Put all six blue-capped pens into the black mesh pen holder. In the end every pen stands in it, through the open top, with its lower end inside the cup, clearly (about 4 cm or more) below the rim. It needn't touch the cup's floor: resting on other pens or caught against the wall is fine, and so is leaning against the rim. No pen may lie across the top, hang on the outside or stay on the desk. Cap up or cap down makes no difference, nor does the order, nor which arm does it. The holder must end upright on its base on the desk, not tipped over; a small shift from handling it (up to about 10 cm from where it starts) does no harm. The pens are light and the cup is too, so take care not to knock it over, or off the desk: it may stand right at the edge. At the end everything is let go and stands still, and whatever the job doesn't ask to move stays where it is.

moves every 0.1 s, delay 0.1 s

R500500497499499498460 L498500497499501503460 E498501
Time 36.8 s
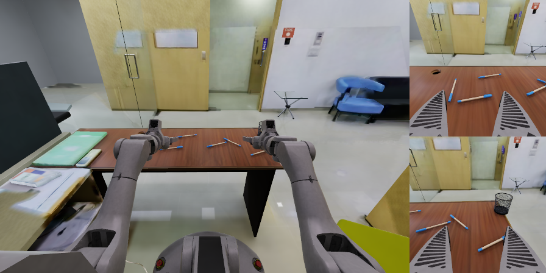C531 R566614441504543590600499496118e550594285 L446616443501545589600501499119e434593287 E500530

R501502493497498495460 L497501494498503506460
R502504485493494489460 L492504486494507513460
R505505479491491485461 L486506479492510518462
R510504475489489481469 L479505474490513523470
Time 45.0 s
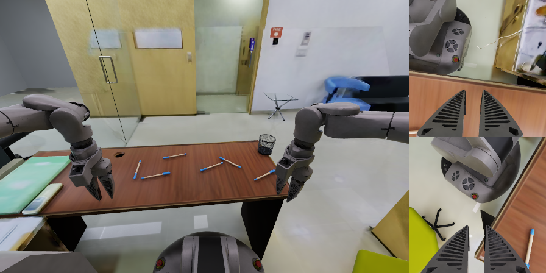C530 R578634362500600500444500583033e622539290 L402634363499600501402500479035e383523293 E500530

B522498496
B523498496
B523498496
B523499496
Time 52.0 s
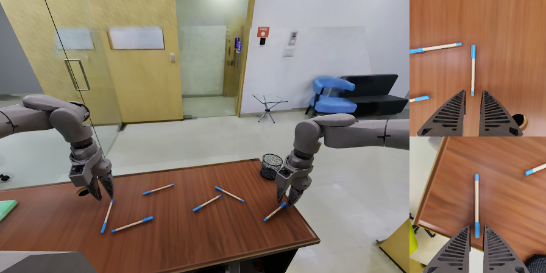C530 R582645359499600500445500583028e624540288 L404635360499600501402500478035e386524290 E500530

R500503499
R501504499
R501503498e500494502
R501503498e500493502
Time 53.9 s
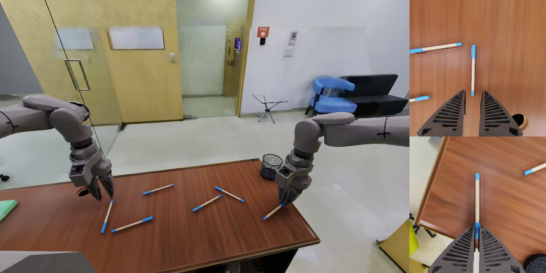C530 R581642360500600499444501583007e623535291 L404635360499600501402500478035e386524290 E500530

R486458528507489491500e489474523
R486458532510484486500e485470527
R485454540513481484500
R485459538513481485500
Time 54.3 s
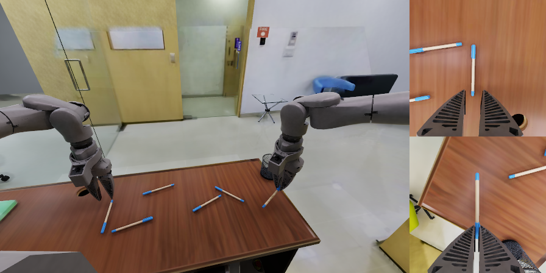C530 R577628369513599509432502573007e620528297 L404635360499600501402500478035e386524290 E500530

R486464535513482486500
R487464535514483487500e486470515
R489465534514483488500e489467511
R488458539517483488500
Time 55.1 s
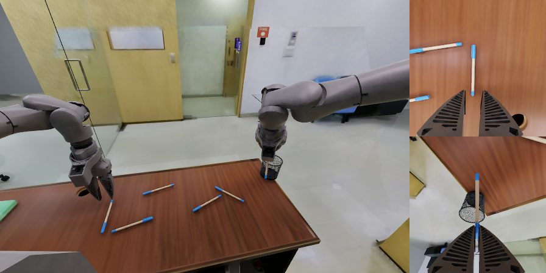C530 R571603395531577557407510536007e615513303 L404635360499600501402500478035e386524290 E500530

R500466525520484492500
R502472520520485494500
R507480514519487495500
R508484511518488496500e517506476
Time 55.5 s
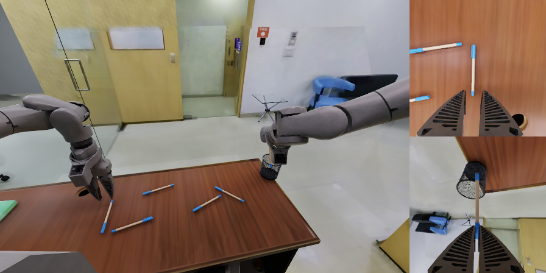C530 R573593404523554581403515518007e620510296 L404635360499600501402500478035e386524290 E500530

R509487509518488497500e517512474
R508487509518488498500
R512495506516490498500
R512500504515491498500e513535473
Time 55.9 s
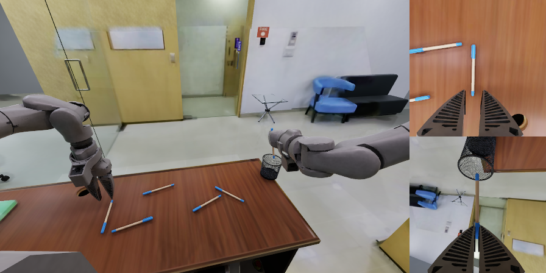C530 R577587408508528596402518503007e627516286 L404635360499600501402500478035e386524290 E500530

R509504504510495499500e509533478
R512513501503499500500
R504509500
hold
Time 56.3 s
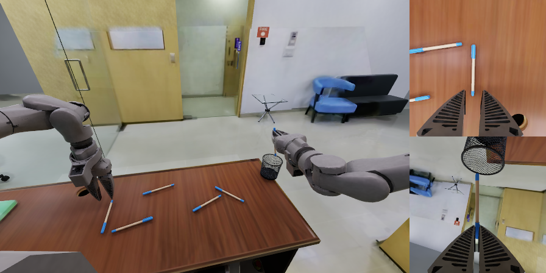C530 R579588409504519598402519500007e629524280 L404635360499600501402500478035e386524290 E500530

hold
hold
R499506499
R500512499
R501524498
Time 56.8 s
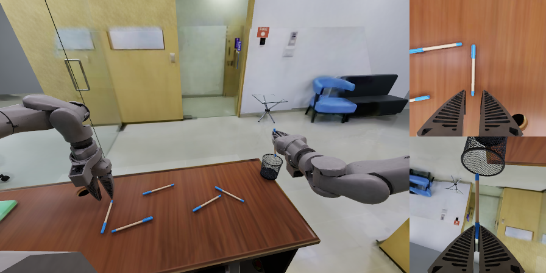C530 R579590409503519598402519499007e629526280 L404635360499600501402500478035e386524290 E500530

R502531498e496523504
R502539497e495527504
R505546493
R502540494
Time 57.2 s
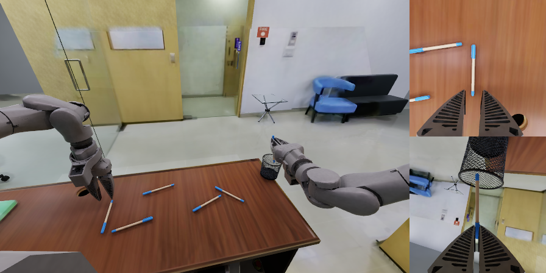C530 R580602409503518598402519500007e627534283 L404635360499600501402500478035e386524290 E500530

R500533496
R500526497
R500522497e496517500
R500514498e498514497
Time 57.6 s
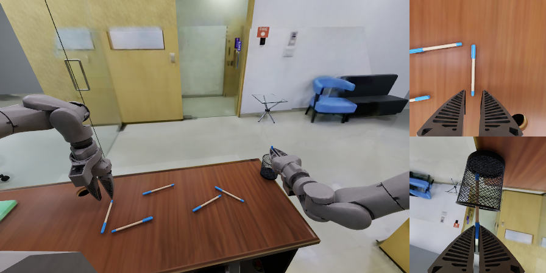C530 R581611409503519598402519500007e625539285 L404635360499600501402500478035e386524290 E500530

R501514496
R501508498500500499521
R499502500501499499521
R499500500501500500514
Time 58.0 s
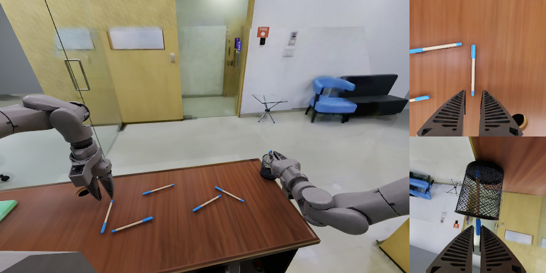C530 R581615408503519598402519499019e624542285 L404635360499600501402500478035e386524290 E500530

hold
hold
hold
hold
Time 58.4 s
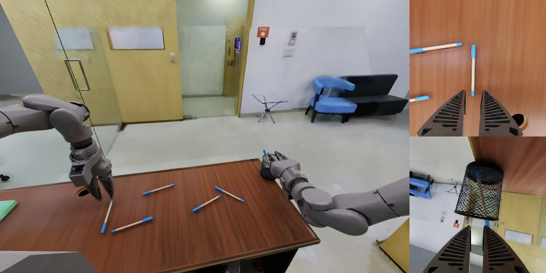C530 R581616408503518598402519500026e624542285 L404635360499600501402500478035e386524290 E500530

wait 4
R500494497499500500509
R499488494499499500509
R495481490495496500506
R491478487490494501500
R490475490486493501500
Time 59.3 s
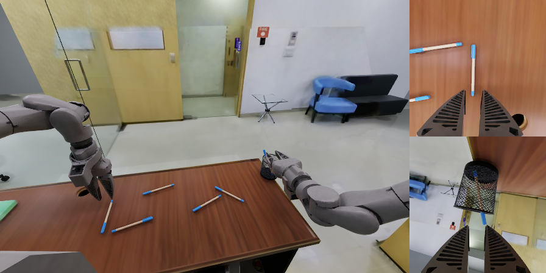C530 R578613404499524597402519494034e628537280 L404635360499600501402500478035e386524290 E500530

R486475492484491500500
R481477493483489500500
R477481493482489499500
R472487493481489497500
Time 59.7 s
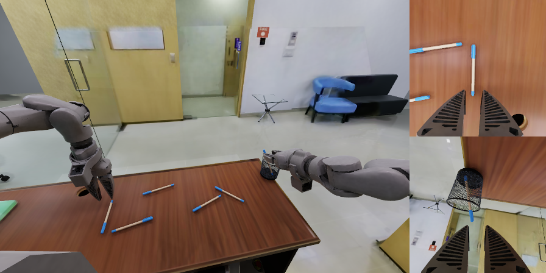C530 R570608398484552584405515473034e632525269 L404635360499600501402500478035e386524290 E500530

R466494490480487496500
R462502489480485494500
R464510488480486492500
R462517486479486490500
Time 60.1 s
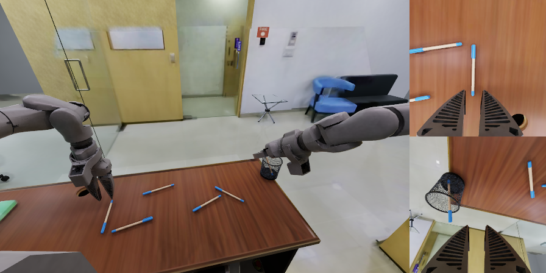C530 R558608395475571566411510455034e628514279 L404635360499600501402500478035e386524290 E500530

R461524483478486489500
R461528483479486488500
R461530483479486487500
R462533483480486486500
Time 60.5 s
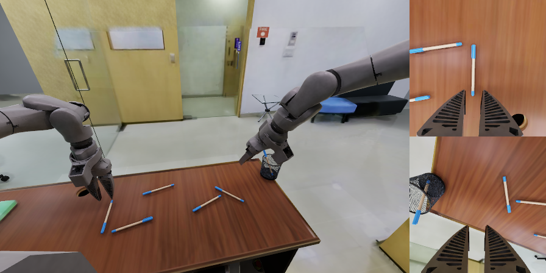C530 R540616390478591534424506435034e606501306 L404635360499600501402500478035e386524290 E500530

R463534484481486486500
R465534483482487486500
R469532486484487485500
R472531486488490487500
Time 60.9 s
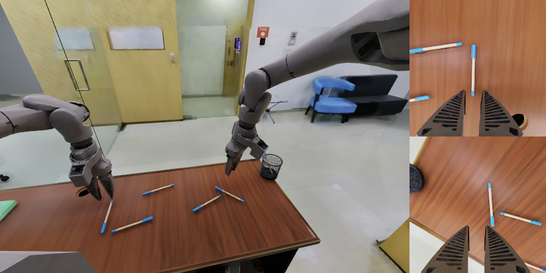C530 R526628386492599508438501421034e577506322 L404635360499600501402500478035e386524290 E500530

R473529487491493490500
R483523489495496495500
R488517491
R496508494
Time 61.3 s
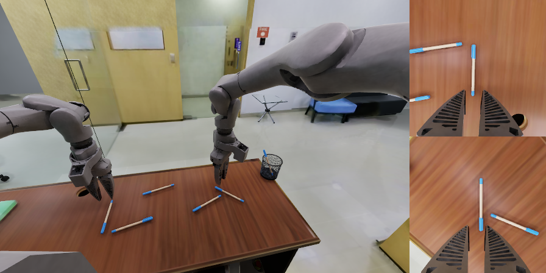C530 R519636383500600501444501417034e559516326 L404635360499600501402500478035e386524290 E500530

R497503496
R499501497
R499501497
R499500497
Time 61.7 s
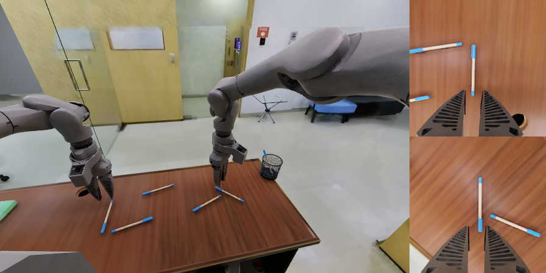C530 R518638382501600501444501417034e558518326 L404635360499600501402500478035e386524290 E500530

R499500497
R499500497
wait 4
R500505499500500500493
R500510499500500500493
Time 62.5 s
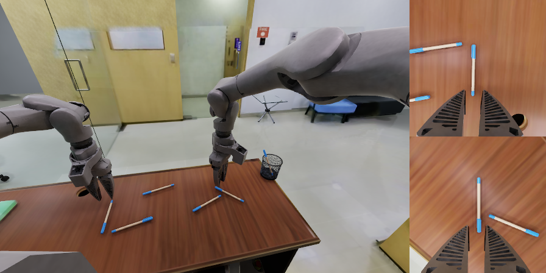C530 R518638382500600500444500417033e558518326 L404635360499600501402500478035e386524290 E500530

R499515499
R498517500
R499516500
R500514501
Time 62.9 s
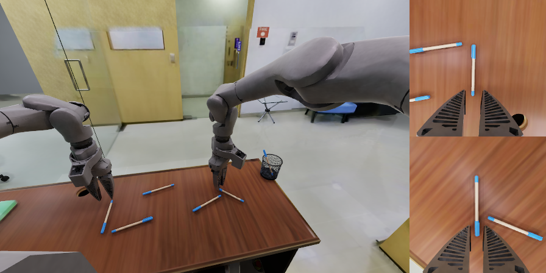C530 R517643381500600500443500418027e557521326 L404635360499600501402500478035e386524290 E500530

R501509502
R501506502
R502503503
R502502503
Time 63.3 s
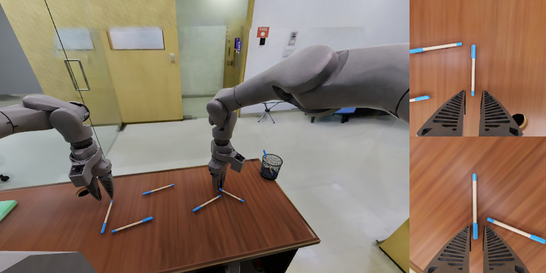C530 R517646380500600499443499418027e557524326 L404635360499600501402500478035e386524290 E500530

R502501504
R502501504
R502501503
R503501502
R502501502
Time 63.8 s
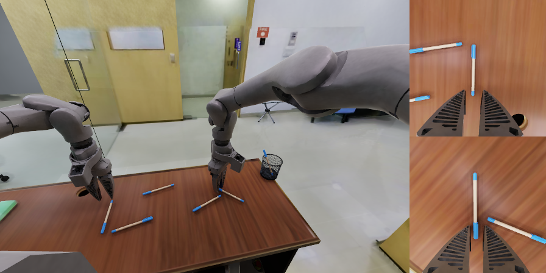C530 R517646381500600499443499418027e557524326 L404635360499600501402500478035e386524290 E500530

R502501502
hold
hold
hold
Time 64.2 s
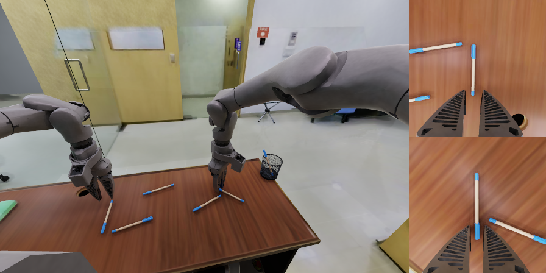C530 R517646381500600500443500418027e557524326 L404635360499600501402500478035e386524290 E500530

R500500500500500500479
R500500500500500500479
R500500500500500500494
hold
